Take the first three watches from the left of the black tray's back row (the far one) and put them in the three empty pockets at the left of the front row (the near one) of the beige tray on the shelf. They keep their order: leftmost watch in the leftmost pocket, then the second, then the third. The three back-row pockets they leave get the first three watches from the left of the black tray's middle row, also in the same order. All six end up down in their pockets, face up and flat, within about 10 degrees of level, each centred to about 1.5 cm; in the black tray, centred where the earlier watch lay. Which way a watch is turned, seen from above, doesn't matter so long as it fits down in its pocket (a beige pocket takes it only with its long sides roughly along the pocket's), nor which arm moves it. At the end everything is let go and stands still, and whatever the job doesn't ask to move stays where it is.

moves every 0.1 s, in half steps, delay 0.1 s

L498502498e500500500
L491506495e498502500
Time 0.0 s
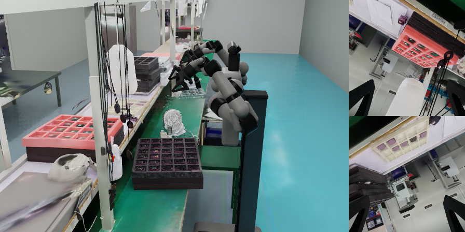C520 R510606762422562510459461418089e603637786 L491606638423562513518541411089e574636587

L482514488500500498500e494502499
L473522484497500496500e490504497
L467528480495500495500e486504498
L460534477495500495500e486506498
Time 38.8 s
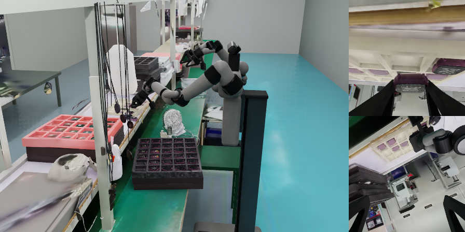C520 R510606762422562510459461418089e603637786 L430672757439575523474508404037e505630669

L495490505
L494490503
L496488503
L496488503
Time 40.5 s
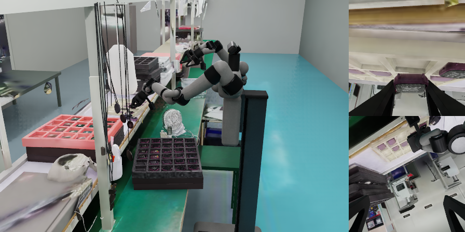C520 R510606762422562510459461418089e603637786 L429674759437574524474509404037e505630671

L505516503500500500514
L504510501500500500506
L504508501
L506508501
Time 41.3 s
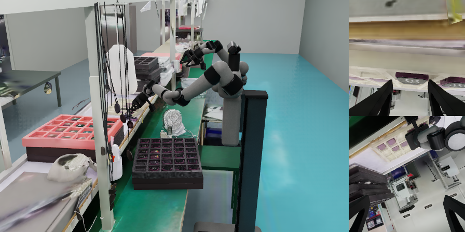C520 R510606762422562510459461418089e603637786 L429676759437574524474509404043e506631672

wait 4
L500484500
L500470500
L509458477498498498500
L513454452
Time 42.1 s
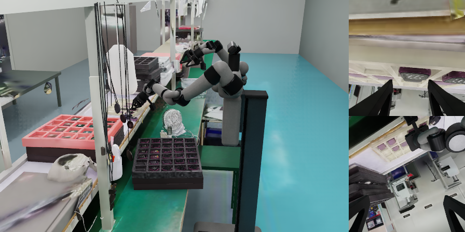C520 R510606762422562510459461418089e603637786 L431674760438574524474509404043e505631670

L523476408493494497500
L535500376491492493500
L541516363488492490500
L543518363488492490500
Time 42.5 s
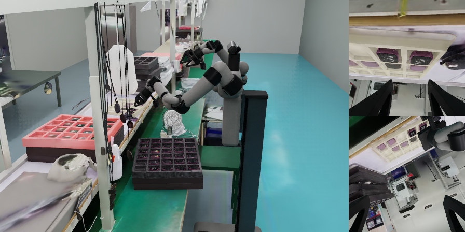C520 R510606762422562510459461418089e603637786 L437667743439576520477508403043e505637653

L542512367491492493500
L538514367491490493500
L531530364491490491500
L529540366491490491500
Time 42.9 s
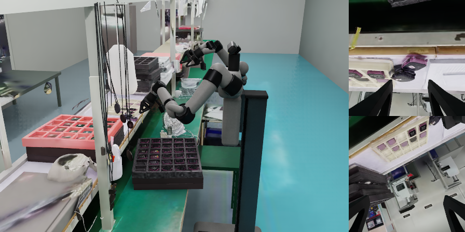C520 R510606762422562510459461418089e603637786 L447669718443581513481503402043e510641630

L522560374493478493500
L517574380495468495500e551504420
L509592394497466494500e550510438
L500600401497468496500
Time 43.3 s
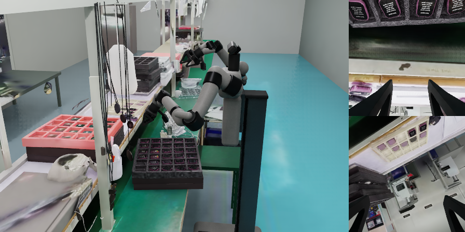C520 R510606762422562510459461418089e603637786 L451681694445584502498501400043e519643614

L498604415499470496500
L498608417499470494500
L494590432497476496500
L497574448498482498500
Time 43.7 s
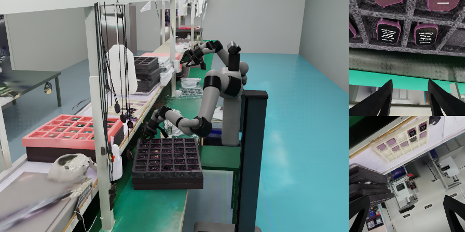C520 R510606762422562510459461418089e603637786 L451702678448585491519500402043e527648608

L496556474500490500500
L496548488
L498528500
L499510504
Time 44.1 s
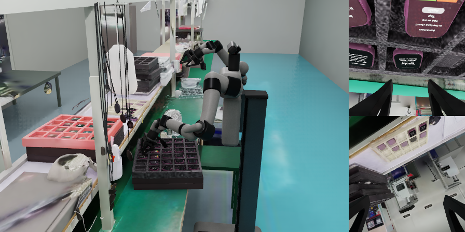C520 R510606762422562510459461418089e603637786 L450713673449585486525499403043e530652608

L498502502
hold
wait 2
L502512502
L503524504
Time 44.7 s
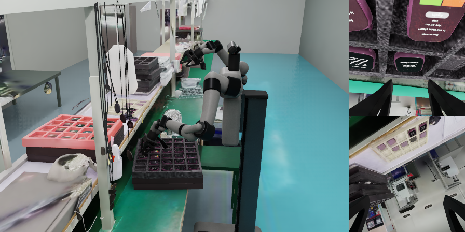C520 R510606762422562510459461418089e603637786 L450714673449585487525500403043e530653609

L507528503
L504522501
L498514500
L498514500
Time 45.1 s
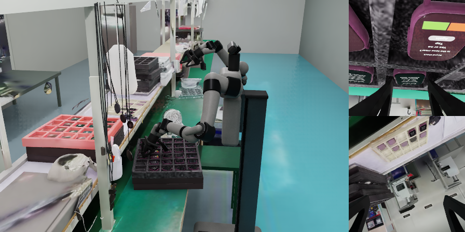C520 R510606762422562510459461418089e603637786 L451719673449585487525500403043e531655610

L500512500
L502512502
L500506502
hold
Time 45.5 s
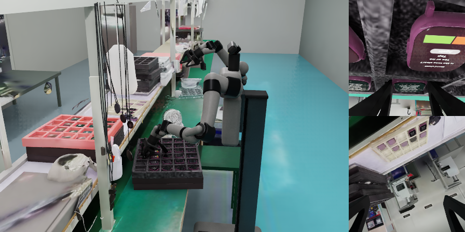C520 R510606762422562510459461418089e603637786 L451721673449585487525500403043e531656611

hold
hold
L500500500500500500485
L500500500500500500485
L500500500500500500491
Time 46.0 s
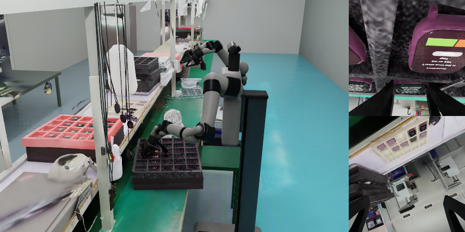C520 R510606762422562510459461418089e603637786 L451721673449585487525500403038e531656611

L500500500500500500491
L500500500500500500491
L494492501
L490484501
L492476499
L494470499
L496448503
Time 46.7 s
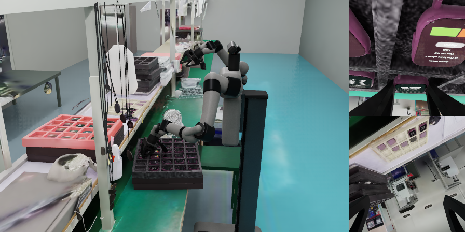C520 R510606762422562510459461418089e603637786 L450719674449585487525500403037e531655611

L494432501
L494408529501508506490
L499398553503514508490
L504390570503518510490
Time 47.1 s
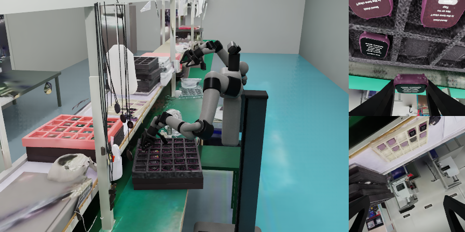C520 R510606762422562510459461418089e603637786 L450705678448585489522501403037e528651609

L505388576503518510490
L505390588505518509490
L499392593506520511490
L495406606505520509490
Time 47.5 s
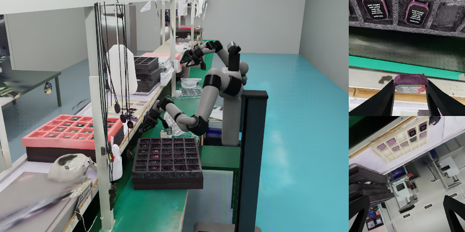C520 R510606762422562510459461418089e603637786 L451684694442581498511505401037e522647614

L490416613505520509490
L481436622505520509490e447472578
L478450626505520509490e450468586
L470460632506520511490
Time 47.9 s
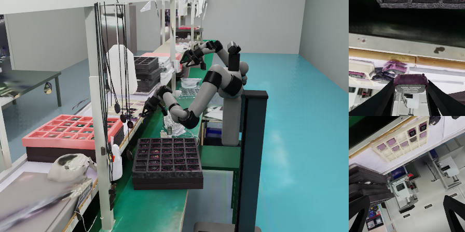C520 R510606762422562510459461418089e603637786 L448671716438578509497509400037e512644628

L467468634506518511490
L469482636505518509490
L469484636507520509490
L470482632505520509490
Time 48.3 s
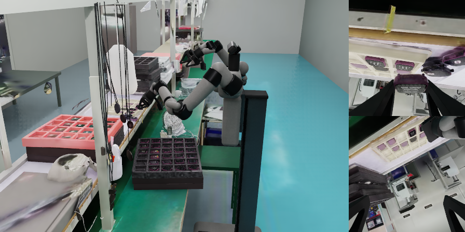C520 R510606762422562510459461418089e603637786 L441668742435573520484512402037e506639648

L473482625505518509490
L480488602505512505490
L487494579503508504490
L486500555
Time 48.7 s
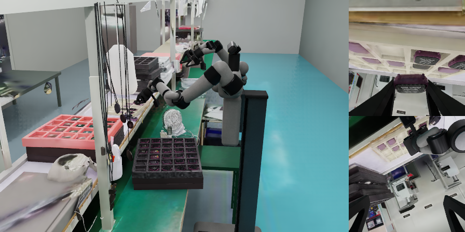C520 R510606762422562510459461418089e603637786 L435668764434570528474514405037e505632668

L486506542
L492502527
L497494519
L495490509
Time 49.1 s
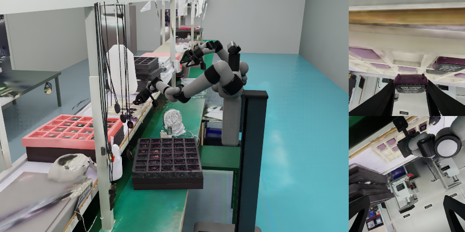C520 R510606762422562510459461418089e603637786 L433670771434570529472513405037e507628677

L496492503
L496494501
L496494499
L496494499
L496494499
L498496500
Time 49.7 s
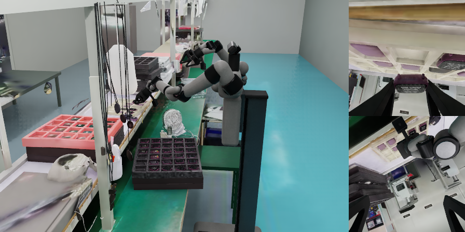C520 R510606762422562510459461418089e603637786 L433670772434569529472513405037e507627678

hold
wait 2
L501510504
L503524508
L507532509
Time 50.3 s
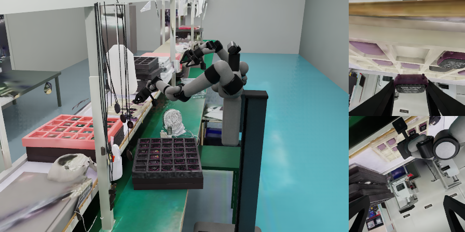C520 R510606762422562510459461418089e603637786 L432670772433569529472513405037e507627679

L509536509
L507532505
L507524505
L507514505500500498514
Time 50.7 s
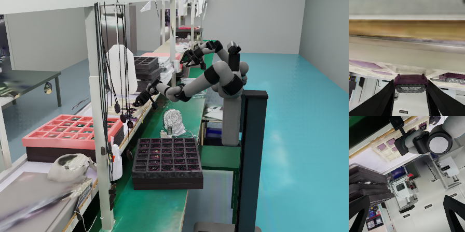C520 R510606762422562510459461418089e603637786 L432675773433569529473514405037e508628681

L507508505500502498506
L505504503
L504506499
L504506499
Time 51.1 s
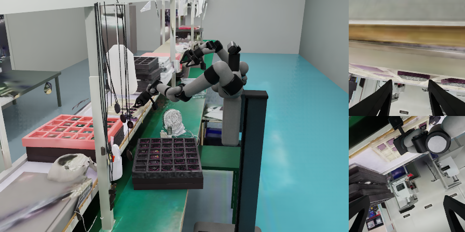C520 R510606762422562510459461418089e603637786 L433676773434569529472514405044e509628681

L502506500
L502504500
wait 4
L502486500
L500470500
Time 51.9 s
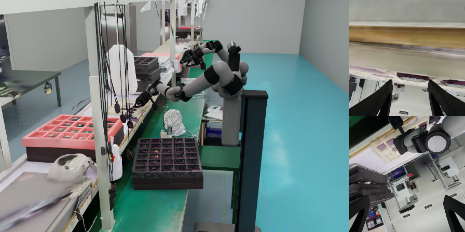C520 R510606762422562510459461418089e603637786 L433676773434569529473514405043e508628681

L508460475498498498500
L512458444495496497500
L520482400491494493500
L524504369488492488500
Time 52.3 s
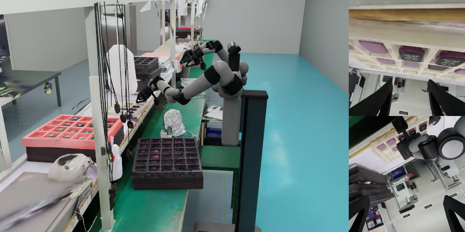C520 R510606762422562510459461418089e603637786 L437667768435570529473514405043e506631672

L530516356486492486500
L530514356486492486500
L534508360488494488500
L532504358488492488500
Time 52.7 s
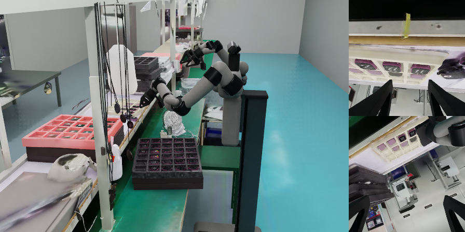C520 R510606762422562510459461418089e603637786 L445668742442579520478509403043e505637648

L534512358488492486500
L534516360488492486500
L539524361488492488500
L541530363486494488500
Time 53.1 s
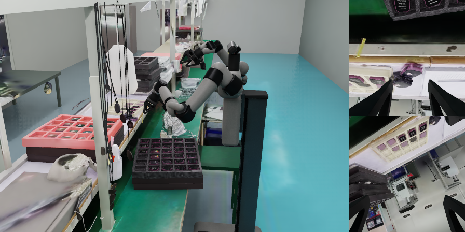C520 R510606762422562510459461418089e603637786 L453669716449585512483504402043e510636626

L544540366488504486500e545444391
L542544371492512485500e552432396
L542550371492514485500
L545554378492514485500
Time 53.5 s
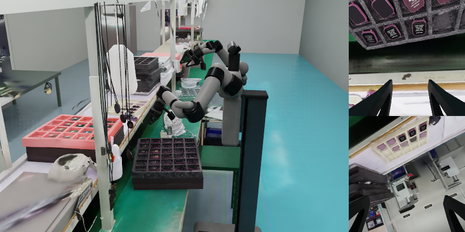C520 R510606762422562510459461418089e603637786 L463677691459591509478500403043e519628606

L550566382492516485500
L550568386494516485500
L548570384494516485500
L550570386492516485500
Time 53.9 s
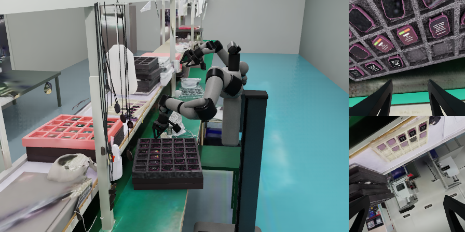C520 R510606762422562510459461418089e603637786 L473690668470595511466500406043e531621593

L552568385492516485500
L553566389494516485500
L543560407494512487500
L538554426494510489500
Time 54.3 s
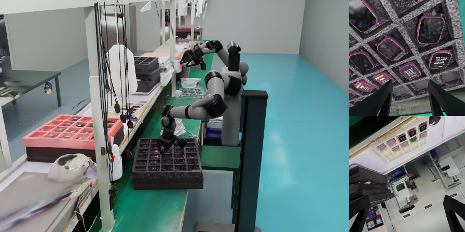C520 R510606762422562510459461418089e603637786 L483704647481598510454500411043e539616587

L519548461497506494500
L507546479
L500530498
L499516504
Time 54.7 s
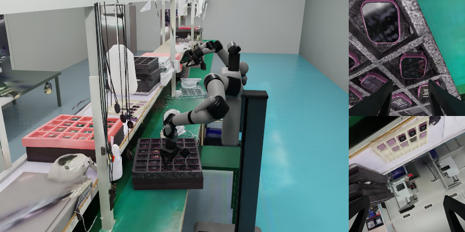C520 R510606762422562510459461418089e603637786 L487713640485599509451500413043e541617586

L494504501
L494500501
L494498499
L494498499
